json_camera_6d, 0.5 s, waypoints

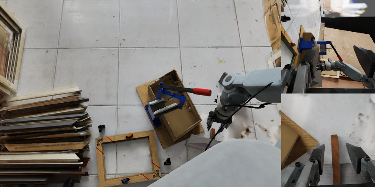R 309 159 1189, -8 63 78, 97 23 -9, 39. L -230 290 926, 37 -86 34, 0 -37 -93, 59. Camera 1190, 0 -37 -93
{"right": {"position": [0.309, 0.159, 1.189], "rotation": [0.237, -0.745, 0.624, 0.969, 0.231, -0.092], "gripper": 0.039}, "left": {"position": [-0.230, 0.290, 0.926], "rotation": [-0.930, -0.341, 0.135, 0.000, -0.369, -0.930], "gripper": 0.059}}

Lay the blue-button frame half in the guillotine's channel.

{"right": {"position": [0.312, 0.134, 1.153], "rotation": [0.233, -0.743, 0.627, 0.969, 0.229, -0.088], "gripper": 0.042}, "left": {"position": [-0.230, 0.290, 0.926], "rotation": [-0.930, -0.341, 0.136, -0.001, -0.369, -0.929], "gripper": 0.060}}
